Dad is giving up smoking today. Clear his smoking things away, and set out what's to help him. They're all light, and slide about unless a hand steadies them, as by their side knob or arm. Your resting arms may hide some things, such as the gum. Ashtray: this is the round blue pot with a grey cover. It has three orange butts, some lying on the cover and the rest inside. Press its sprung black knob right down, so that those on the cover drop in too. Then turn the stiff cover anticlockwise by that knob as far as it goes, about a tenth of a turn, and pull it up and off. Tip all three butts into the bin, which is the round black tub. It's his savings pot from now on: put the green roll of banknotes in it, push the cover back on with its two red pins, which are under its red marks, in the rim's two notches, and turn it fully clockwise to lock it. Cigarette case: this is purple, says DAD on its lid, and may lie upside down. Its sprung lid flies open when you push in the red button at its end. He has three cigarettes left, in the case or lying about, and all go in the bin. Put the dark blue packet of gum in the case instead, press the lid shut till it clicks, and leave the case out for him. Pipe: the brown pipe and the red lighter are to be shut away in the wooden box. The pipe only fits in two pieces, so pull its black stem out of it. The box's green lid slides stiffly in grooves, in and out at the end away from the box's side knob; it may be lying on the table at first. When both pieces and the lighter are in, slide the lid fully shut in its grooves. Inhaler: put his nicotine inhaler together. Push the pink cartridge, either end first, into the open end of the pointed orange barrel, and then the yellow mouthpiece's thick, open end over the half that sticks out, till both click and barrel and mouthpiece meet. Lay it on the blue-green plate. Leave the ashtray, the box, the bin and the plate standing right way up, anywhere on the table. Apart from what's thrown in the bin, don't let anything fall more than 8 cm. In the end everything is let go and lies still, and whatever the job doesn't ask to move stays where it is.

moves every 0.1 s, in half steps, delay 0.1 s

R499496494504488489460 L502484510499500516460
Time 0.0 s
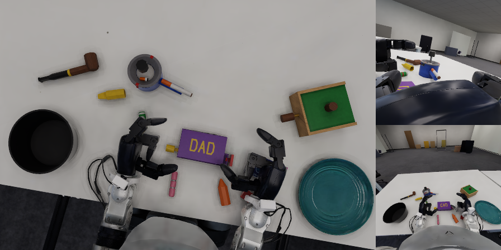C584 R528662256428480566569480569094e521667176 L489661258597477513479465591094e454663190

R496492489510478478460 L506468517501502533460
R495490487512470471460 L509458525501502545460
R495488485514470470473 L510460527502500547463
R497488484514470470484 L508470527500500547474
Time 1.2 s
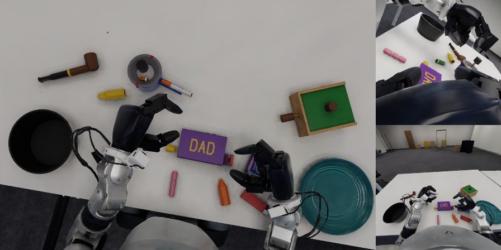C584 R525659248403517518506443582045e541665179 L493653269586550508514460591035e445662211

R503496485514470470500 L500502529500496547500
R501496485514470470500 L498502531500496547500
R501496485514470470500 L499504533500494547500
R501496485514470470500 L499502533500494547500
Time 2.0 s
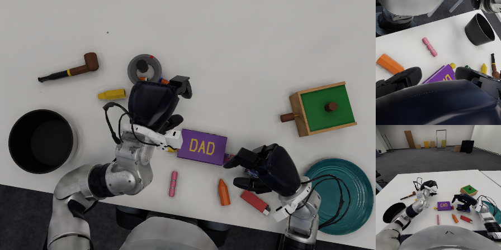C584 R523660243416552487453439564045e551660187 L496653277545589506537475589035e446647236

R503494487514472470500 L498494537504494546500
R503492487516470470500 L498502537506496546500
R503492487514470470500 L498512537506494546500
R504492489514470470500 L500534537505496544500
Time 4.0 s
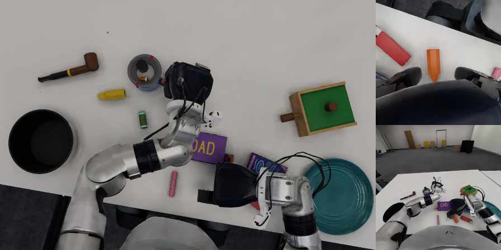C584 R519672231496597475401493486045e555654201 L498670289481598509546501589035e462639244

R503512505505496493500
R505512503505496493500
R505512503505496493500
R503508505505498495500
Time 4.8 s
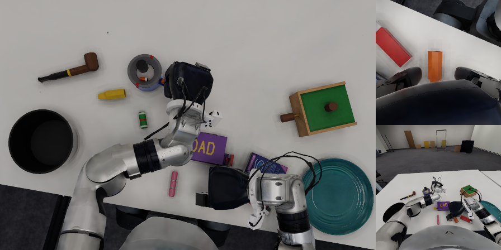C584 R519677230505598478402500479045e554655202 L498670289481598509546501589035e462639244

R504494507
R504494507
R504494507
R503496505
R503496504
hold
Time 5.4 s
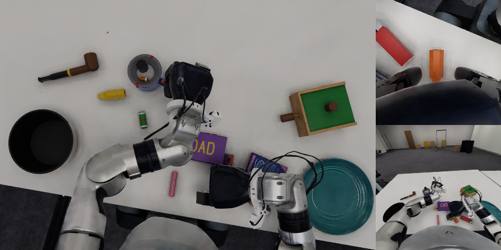C584 R520677231505598479402500480045e554655202 L498670289481598509546501589035e462639244

hold
hold
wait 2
R502512498 L500510500
R502520498 L500520500
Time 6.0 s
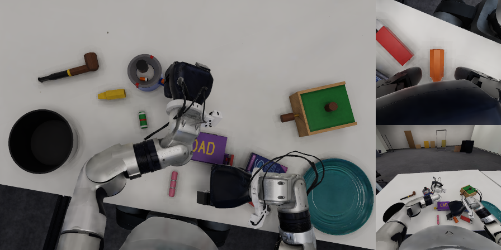C584 R520676231504598479402500480045e554655202 L498670289481598509546501589035e462639244

R501526496 L498526498
R501526496 L495526497
R502518498 L497520496
R502516498 L497520496
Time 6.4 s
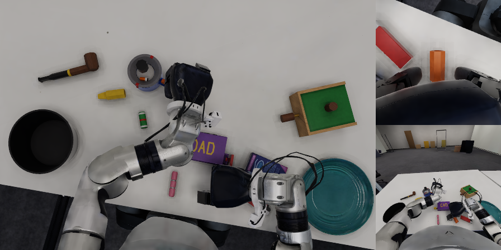C584 R520680231504598479402499481045e552656201 L498673290481598511546499589035e463641243

R499518496 L497522496
R499520496 L497524496
R499520496 L497524496
R499514496 L497518495
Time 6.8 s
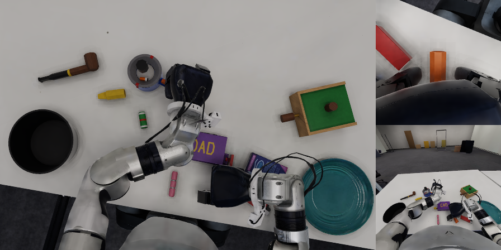C584 R520682231504598479402500481045e551657201 L498675290481597511546499589035e463642242

R497510496e504498499 L497514495
R497506496e506496499 L499510494
R499506496 L499510494
R498504498 L499510494
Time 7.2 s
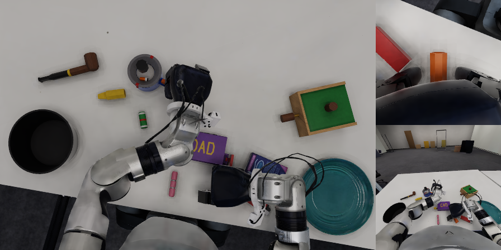C584 R520683231503598479402499481044e551657201 L498676290481597511546499589035e463643242

R500504498 L499508494
L499506496
L499504496
hold
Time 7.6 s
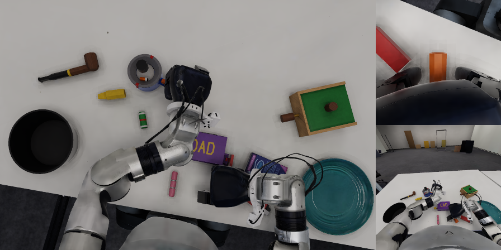C584 R520683230504598479402500481044e551657201 L498677290481598510546500589035e463643242

hold
R500500500500500500460 L500500500500500500466
R500500500500500500460 L500500500500498500466
R500500500500500500468 L498500500500498500477
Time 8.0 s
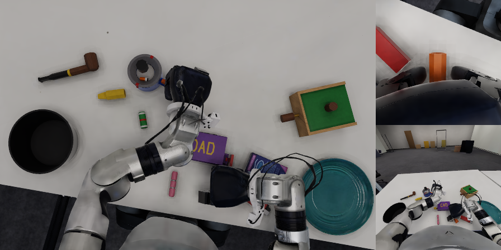C584 R520684230504598479402500481027e551657201 L498677289481598509546501589017e463643242

R500500500500500500482 L498500500500500500494
R500500500500500500482 L500500500500500500494
R500500500500500500482 L500500500500500500494
hold
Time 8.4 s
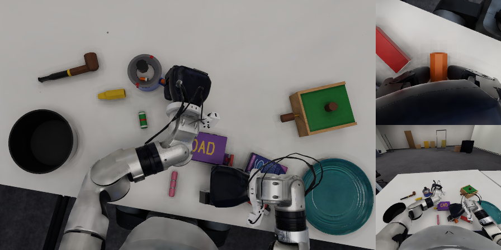C584 R520684230504598479402500481021e552657201 L498677289481598509545501589009e463643242

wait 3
R498462500496500501490 L493464497
R498424502494502501490 L489428496
R496392501488506502490 L480394494502504500494
R487382499482508504490 L481384488504506499494
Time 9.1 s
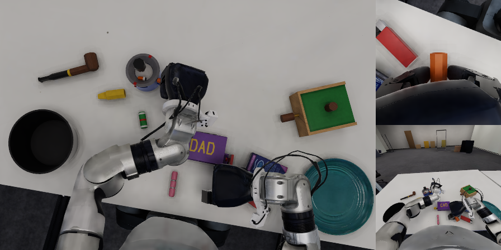C584 R521676232506597478402502481021e556652202 L496670289480598507545502590009e460639244

R489378498478510505490 L472382483
R489376498477510505490 L471382479
R494378499474512503490 L461388478502506498494
R494380501474514501490 L456396477501506496495
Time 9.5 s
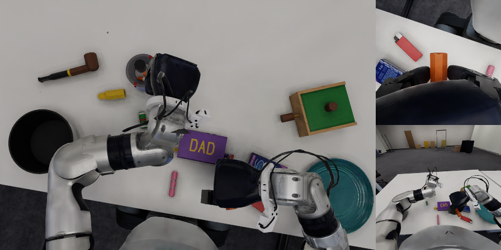C584 R520655233505595469401501486021e563640207 L490650287479598508546502589009e451628248

R496406503472514502490 L447422472501508496495
R499430504472516502490 L442444469499508496495
R501456506476514501490 L450462474501508496495
R502472508478516501490 L447478472500508498495
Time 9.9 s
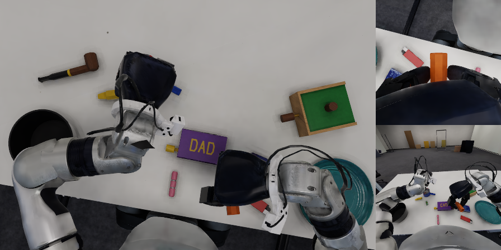C584 R519639233503589456400500493021e564631212 L479638282480598509549502587009e440621246

R502484510477516499490 L439488472502508498495
R502488512475518499490 L429490472504506497495
R501490512475518499490 L432488469503508495495
R501492512473518499490 L432486469505510495495
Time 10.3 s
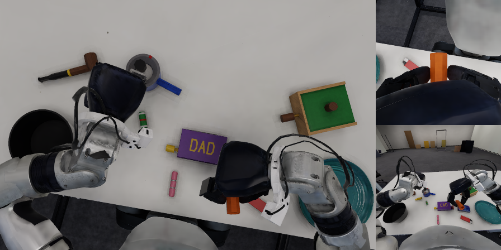C584 R519637234501582443400502501021e564629214 L467638277480598508551504586009e427620238

R499494513473516499490 L433484471505510495495
R499494515473516499490 L435482471505512495495
R501494514475516499490 L437480472507512494495
R501492514475518499490 L439478474507512494495
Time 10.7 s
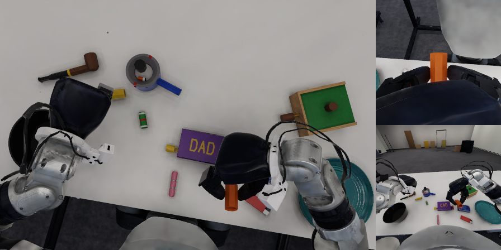C584 R519637236496572431401504509021e563629215 L452639271480598506554506584009e416617223

R501492512475518499490 L444472477511512494495
R501492512473518499490 L446460487519514492495
R501492512475516499490 L439452492524512497495
R499492515473518499490 L428482489518508506495
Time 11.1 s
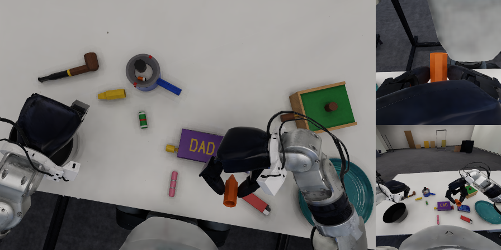C584 R519637237491560421402508518021e562628216 L442641265486599506559503581009e411618207

R499492515473518498490e497484507 L429512482510506508495
R501492514477516499490e499484506 L441522484505504505495
R501494514477516499490 L452536486503504505495
R501494514476518501490 L458552486503504504495
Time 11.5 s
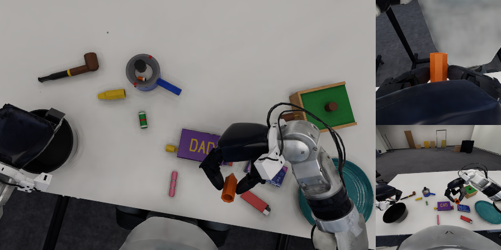C584 R518637239485548413404514524021e562626217 L431643262485598511561500579009e411627198

R499492515475518499490 L460562486
R501490512475518499490 L465568487501504504495
R501490514475518499490 L467574487
R501490512477516499490 L470570486498504502495
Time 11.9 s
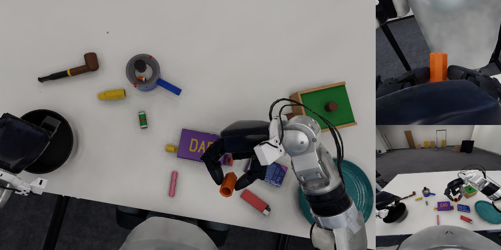C584 R518638240477534409407520531021e561626218 L425654260485598513563499578009e413632193

R499496515473518499490 L472568485
R499502516469520498490 L477566487
R499500515478516501490 L483548489
R501514514475518499490 L491538494
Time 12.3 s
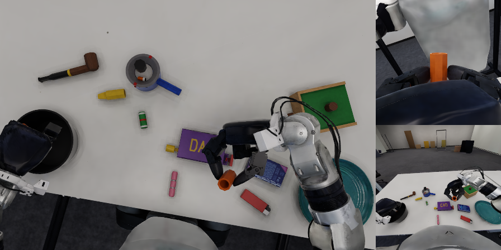C584 R518639242468519407411528536021e560627219 L421665258485598513564500577009e415636190

R501526512473518499490 L495532497
R501524512478516501490 L495526497
R501520512485512499490 L497514495
R500516510490510500490e496500503 L497502496
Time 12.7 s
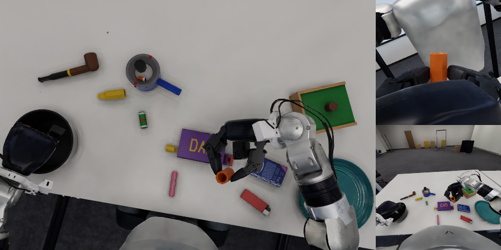C584 R518643243461506408414535539021e559629219 L420671258484598513564500577009e416638190

R500518510490510500490
R502514508490508502490 L497498496
R502510510494508501490 L497498496
R502510508494506501490
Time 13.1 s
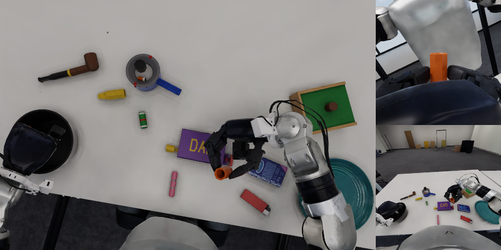C584 R517647244457500410417538540021e559630220 L420671258484598512564501577009e416638190

R502510508494508501490
R500510508494506501490
R502504508496506501490
R501498506
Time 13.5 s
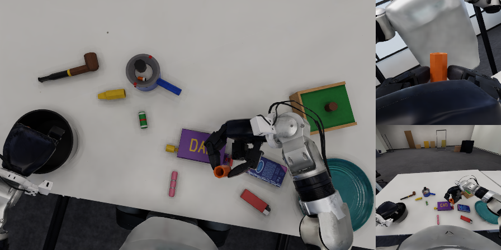C584 R517650244455496411418540540021e558631220 L420671257484598512564501577009e416638190

R503496505
R503496505
R503494505
R503494505
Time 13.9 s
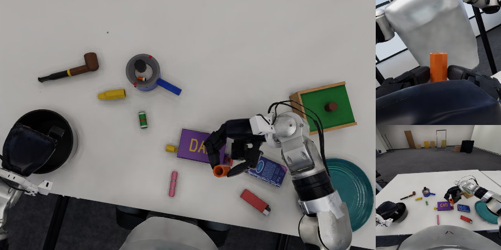C584 R517650245454495411418541540021e558631220 L420671257484598512564500577009e416638190

R503494504
R501494504
R500496502
hold
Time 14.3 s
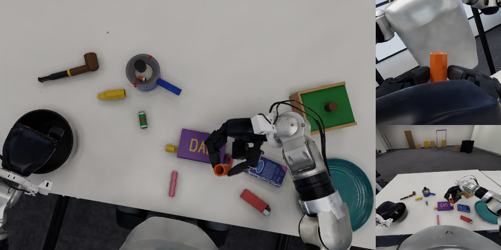C584 R517650245453495412418540541021e558631220 L420671257484598512564500577009e416638190

hold
hold
R499486504487506499490 L500500500500500500529
R498476511473514498490 L500500500500500500529
R499474513463522498490 L500500500500500500522
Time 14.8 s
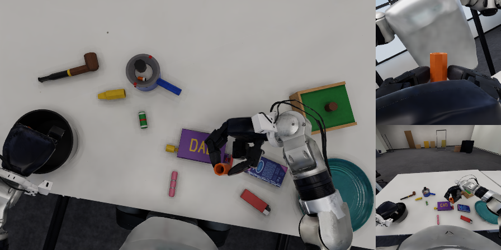C584 R517648246451493413419542542021e558630220 L420671257484598512564500577013e416638190

R497482513458524496490 L500500500500500500515
R496492511458522496490 L510476498498504498510
R497498515458522495490 L519450494498508498508
R495502513458522495490 L543440491497518495507
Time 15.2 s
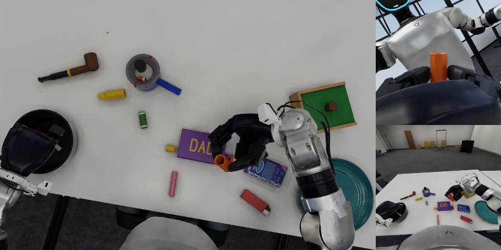C584 R517645248440475424426553541021e557628222 L421669257485598512565501576026e415637190

R495502513458522495490 L561442487496524493506
R498504509473516498490 L547466490496518493506
R498504509475514497490 L552480487496520493505
R498504509472514496490 L562488485494526491505
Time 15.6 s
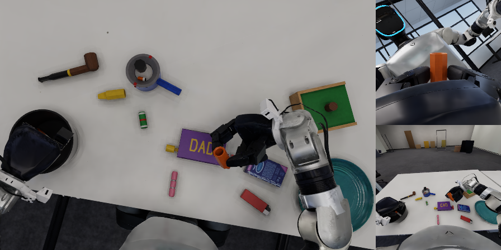C584 R517645250431463438432563538021e556628223 L429661255489599511573500568027e414633190

R498504509472514496490 L560490485494526491505
R496502509471514498490 L568496484492528491505
R496504509469516496490 L574500480492530489505
R495504507473514498490 L566502482492528491505
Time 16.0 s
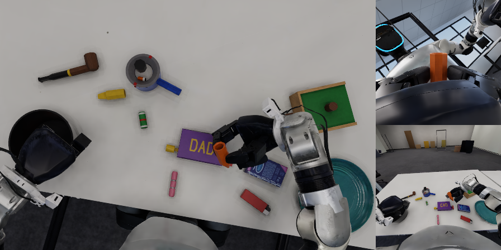C584 R516645252425455450436569534021e555628223 L439659253495599510583498556027e413632192

R498510509472514496490 L566504482492528489505
R496518511471516496490 L572504481492530489505
R498518509472514496490 L564504482492526491505
R498528509471514496490 L565506480490526490505
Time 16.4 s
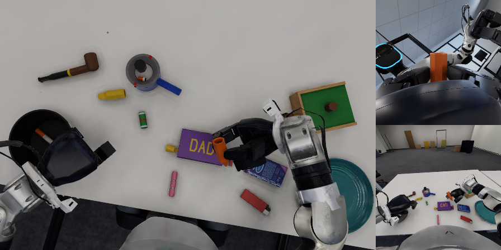C584 R516646253421450465440575528021e554629224 L451658251502600507591495541027e413632197

R498540509468516494490 L571506479490530490505
R497538507472514496490 L561506481490526492505
R500524502483508497490 L564508476488528492505
R500514500491502498490 L571508477488530490505
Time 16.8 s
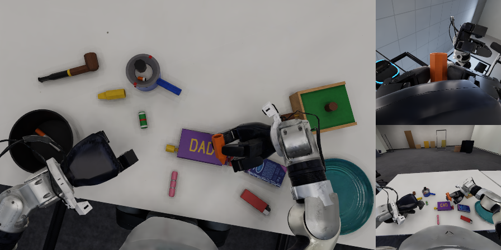C584 R515650255418447479443580521021e552630225 L462658248508600503596492526027e413634203

R500510498 L563506479490526492505
R499510496 L563518477488526492505
R499508496 L568524475488530492505
R499508496 L557522482491526494505
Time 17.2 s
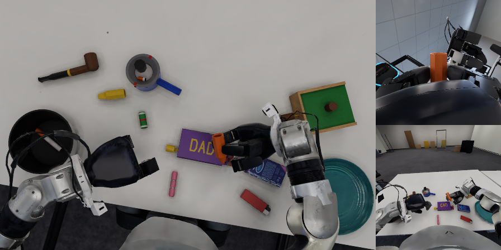C584 R515651255418446481443580520021e552631225 L473658246514599497599486510027e416637210

R499508496 L547542482491522498505
R500506498 L545552482493522497505
Re500490502 L548552484495522497505
Re500490502 L536550486496518499505
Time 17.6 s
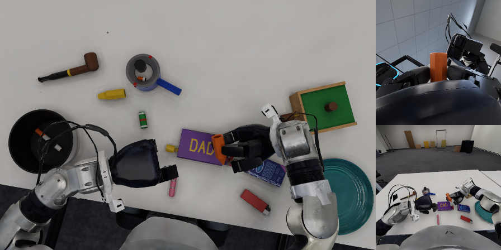C584 R515652255417447481444581519021e552631225 L482664243518598490598482498027e421643215

L529546490498514500505
L523540491500512500505
R502498502 L521532492500512500505
L517524492500510500505
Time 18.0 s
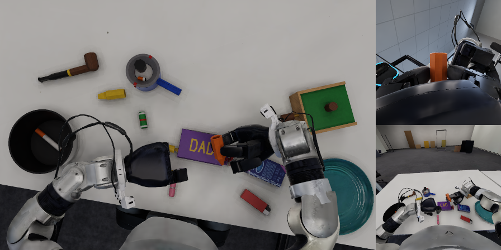C584 R515652254417447481444581518021e552630225 L487672242518597487598481492027e425648217

L517520494502510500500
L515516495502508500500
L515516495502508498500
L515514495500508498500
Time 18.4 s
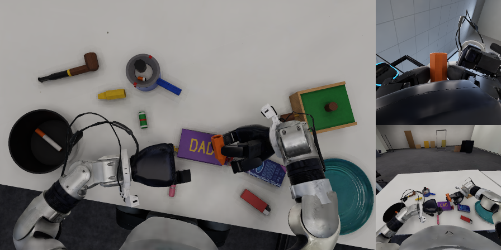C584 R515652255417447481444581519021e552630225 L488675241518597486597480490027e427649218

L515514495502508500500
L511508496502506500500
L509504494502506500500
L507500494
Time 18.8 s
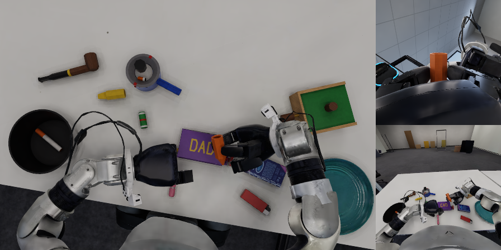C584 R515652255417447481444581519021e552630225 L489677241519597485597480488027e428650218

L507500494
L507500496
L507500496
L505500497
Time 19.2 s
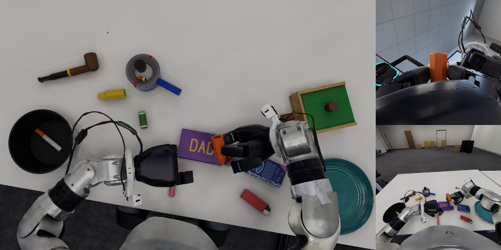C584 R515652255417447481444581519021e552630225 L490677241519597485597480487027e428650218

L504498497
hold
hold
hold
